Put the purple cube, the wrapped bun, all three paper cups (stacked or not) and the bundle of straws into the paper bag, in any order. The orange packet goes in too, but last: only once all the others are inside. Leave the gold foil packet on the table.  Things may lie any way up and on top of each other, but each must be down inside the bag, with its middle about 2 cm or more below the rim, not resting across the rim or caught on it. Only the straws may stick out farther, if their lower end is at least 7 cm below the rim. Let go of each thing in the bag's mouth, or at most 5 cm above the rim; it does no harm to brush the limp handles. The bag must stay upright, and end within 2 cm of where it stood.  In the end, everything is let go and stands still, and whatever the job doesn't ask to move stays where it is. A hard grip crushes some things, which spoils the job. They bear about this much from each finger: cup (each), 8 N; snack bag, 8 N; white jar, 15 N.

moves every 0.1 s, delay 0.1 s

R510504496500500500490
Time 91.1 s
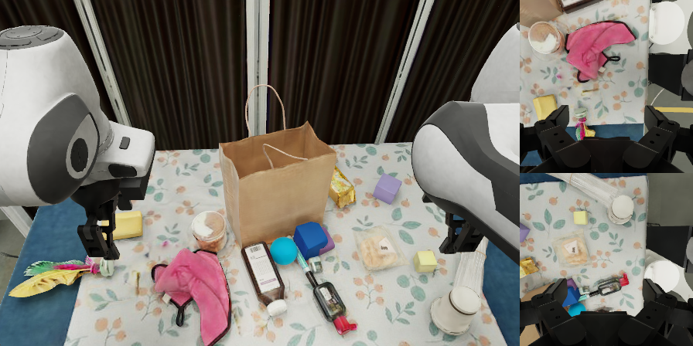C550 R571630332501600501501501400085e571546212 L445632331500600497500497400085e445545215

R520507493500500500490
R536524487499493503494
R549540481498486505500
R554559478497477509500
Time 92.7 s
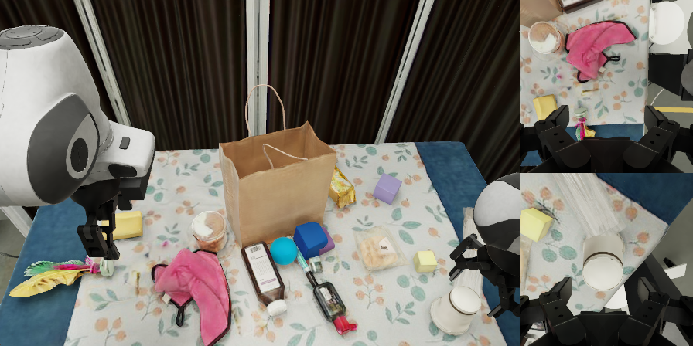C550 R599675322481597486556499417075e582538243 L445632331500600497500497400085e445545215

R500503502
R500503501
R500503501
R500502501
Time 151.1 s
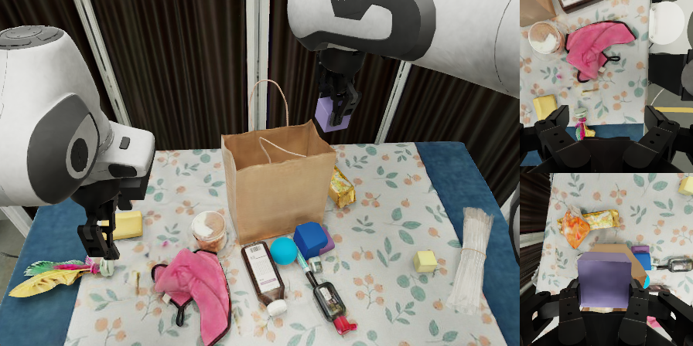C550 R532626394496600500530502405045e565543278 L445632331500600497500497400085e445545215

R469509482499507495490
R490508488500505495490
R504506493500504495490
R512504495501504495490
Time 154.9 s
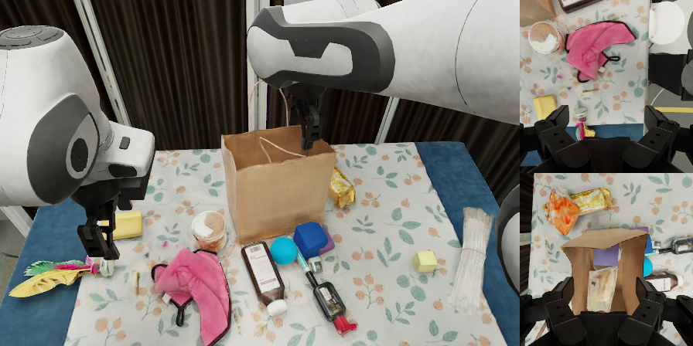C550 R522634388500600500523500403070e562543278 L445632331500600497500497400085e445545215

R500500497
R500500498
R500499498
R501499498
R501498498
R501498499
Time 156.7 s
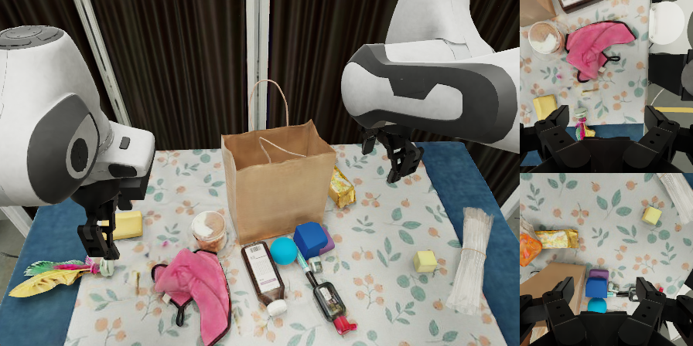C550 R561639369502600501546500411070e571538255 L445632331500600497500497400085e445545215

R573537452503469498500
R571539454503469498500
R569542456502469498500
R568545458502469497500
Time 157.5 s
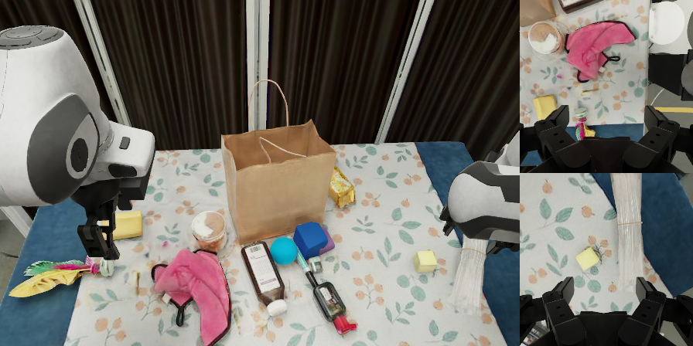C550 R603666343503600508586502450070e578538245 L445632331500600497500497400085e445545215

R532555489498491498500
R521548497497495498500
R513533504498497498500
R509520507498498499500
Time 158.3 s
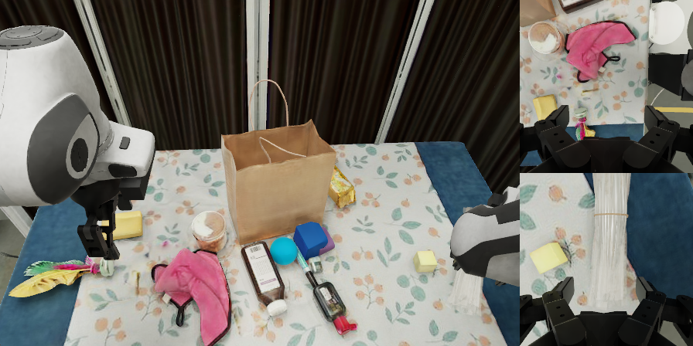C550 R611683337503600509591501457070e580538260 L445632331500600497500497400085e445545215

R509502507
R507503505
R504503502
R501502500
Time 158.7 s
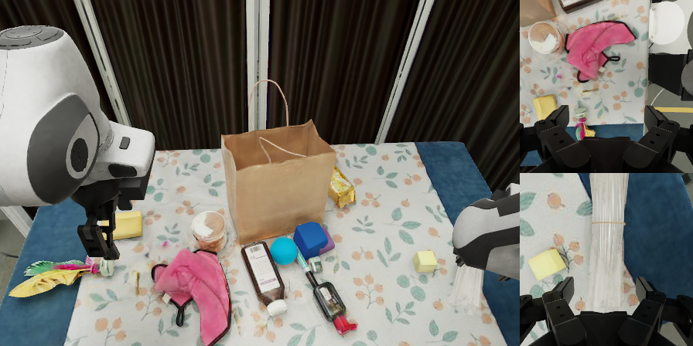C550 R613683339504600509591501458070e580539262 L445632331500600497500497400085e445545215

hold
R498499499
R498499499
R498498499
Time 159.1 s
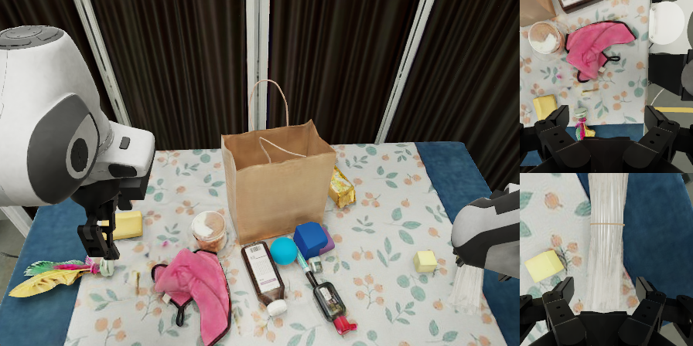C550 R614684340504600508591500458070e580539264 L445632331500600497500497400085e445545215

R498498499
R498498499
R499498499
R499498499
R499498499
R499498499
R499498500
R499498499
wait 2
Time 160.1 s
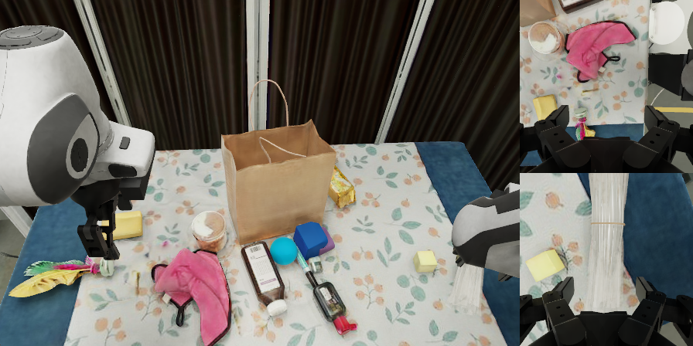C550 R613684340503600508591500458070e580539263 L445632331500600497500497400085e445545215

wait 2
R500501498
R500509498500503500500
R500517498500505500500
R501525500500505499500
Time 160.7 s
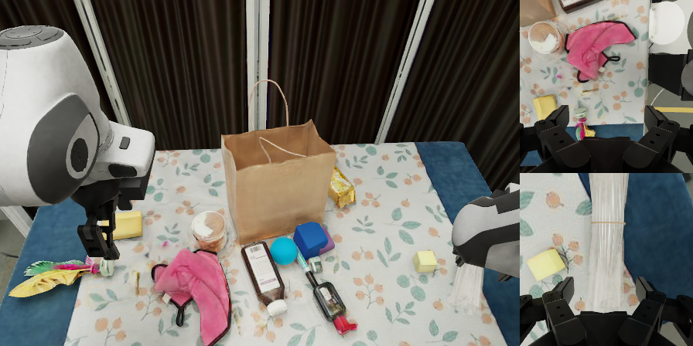C550 R613684339503600508590501457070e580539263 L445632331500600497500497400085e445545215

R503532503
R503537505
R504539506499499497500
R505537506499498497500
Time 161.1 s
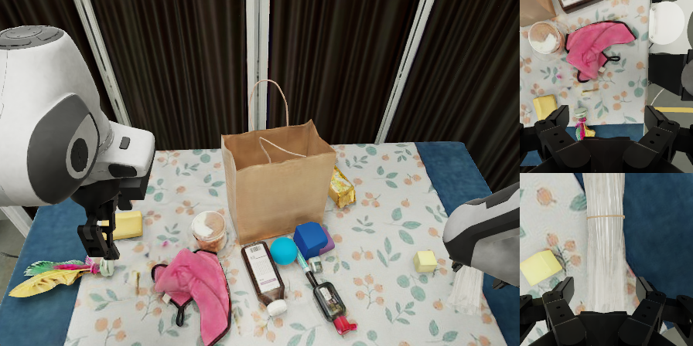C550 R612690338502600508588503452070e580540270 L445632331500600497500497400085e445545215

R508535507499498497500
R510526508499498497460
R510518508499498497460
R509512508500498498464
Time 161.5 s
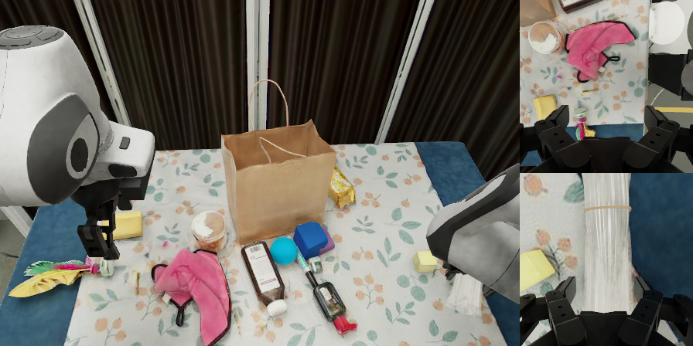C550 R612697338502600507588502453061e579543279 L445632331500600497500497400085e445545215

R508508508501498498473
R507507507501499498483
R506508506500499498483
R505508505500499498483
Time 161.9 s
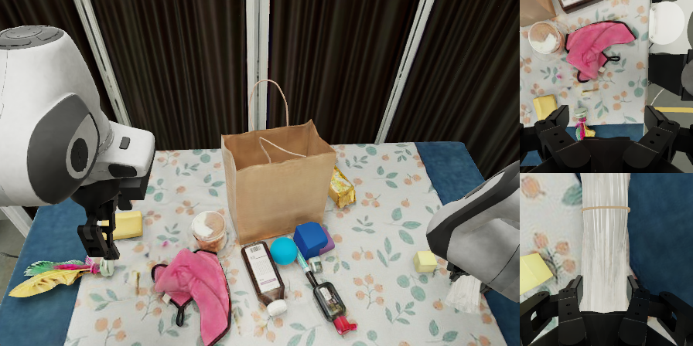C550 R613698339502600508588502453047e579544281 L445632331500600497500497400085e445545215

R505508504
R504508503
R504508502
R504508502
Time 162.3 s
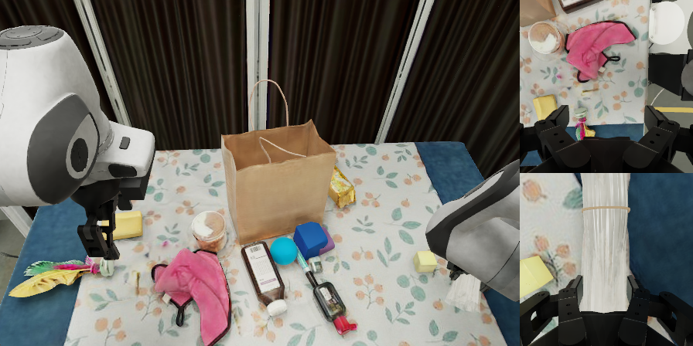C550 R613698340503600509589502454047e579544281 L445632331500600497500497400085e445545215

R504494501
R504479501
R503451501
R499424501
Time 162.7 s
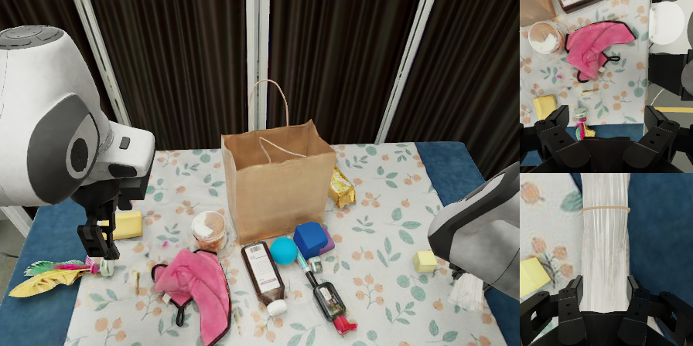C550 R615696340505600508589499455047e579543278 L445632331500600497500497400085e445545215

R488402503
R479390504502502502490
R465390506503502502490
R456395507503502501490
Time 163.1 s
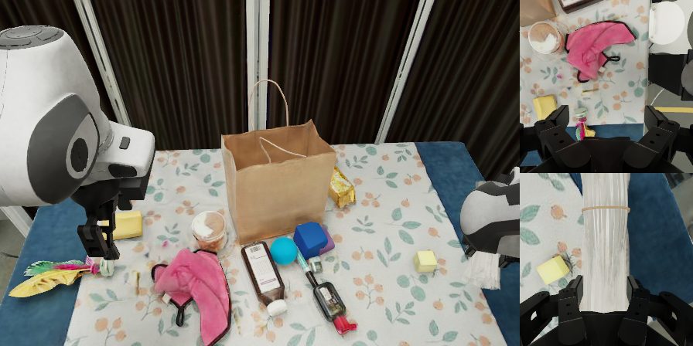C550 R613673343504600506589499455047e580538255 L445632331500600497500497400085e445545215

R448405510
R444412512
R440419515499502500490
R437423517497503501490
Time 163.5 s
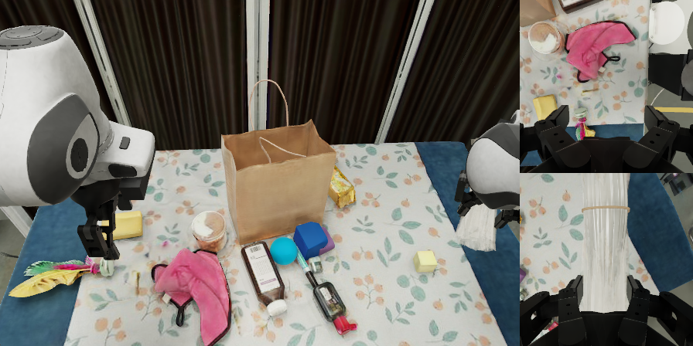C550 R598644347503600509589501455047e579539233 L445632331500600497500497400085e445545215

R434427520493507508490
R433429522489511514490
R433432525482516522490
R433435529477520528490
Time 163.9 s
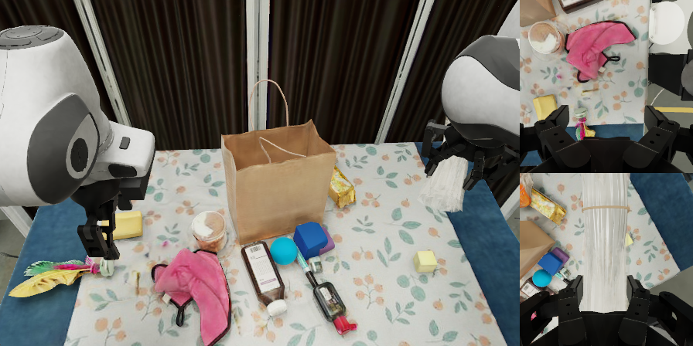C550 R576622352494600503586507450047e579540232 L445632331500600497500497400085e445545215

R432440534473523531490
R432444538471524533490
R431447541469523533490
R429449541469523533490
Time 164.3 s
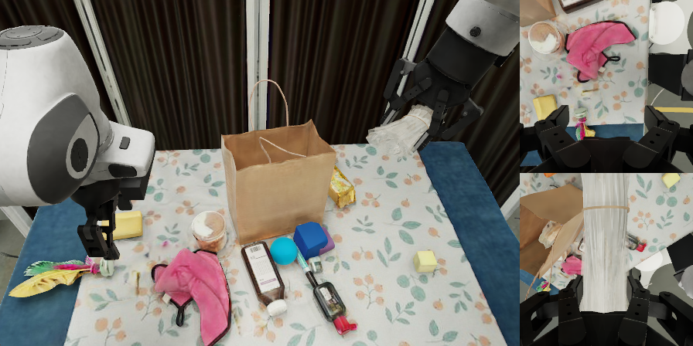C550 R553603358459590485568519430047e577538248 L445632331500600497500497400085e445545215

R427451541469522533490
R424453539470522532490
R421459537471521531490
R419464535473519529490
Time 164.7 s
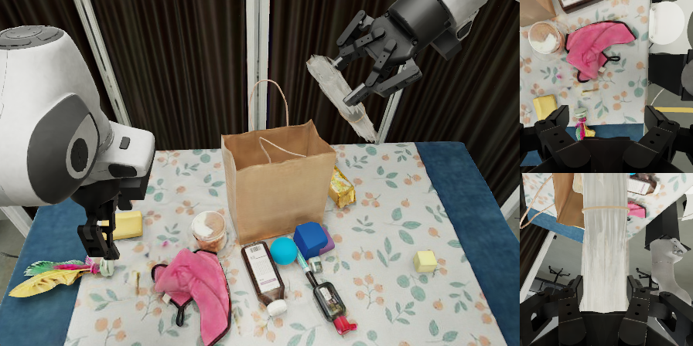C550 R528588369425562476542516411047e573539266 L445632331500600497500497400085e445545215

R422476531478514522490
R425486530483511516490
R439496525488507509490
R452501520492504504490
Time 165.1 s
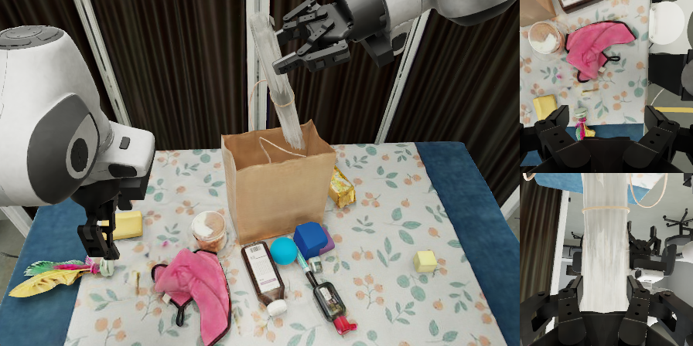C550 R503582378409536478525505403047e569541274 L445632331500600497500497400085e445545215

R473501513495502501490
R489498509497502500490
R498495505497502499490
R501493503
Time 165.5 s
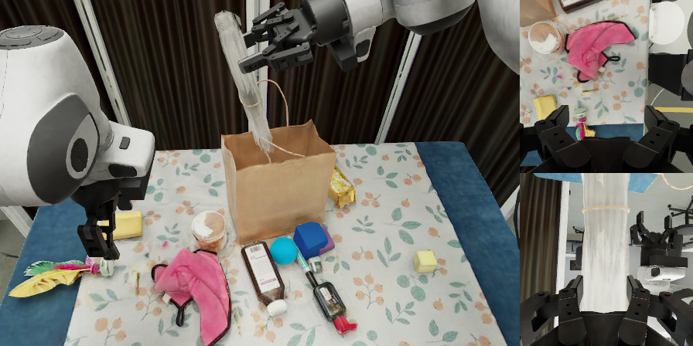C550 R494584381408532478524502403047e566542278 L445632331500600497500497400085e445545215

R501493502
R501494502
R501495501
R501497500
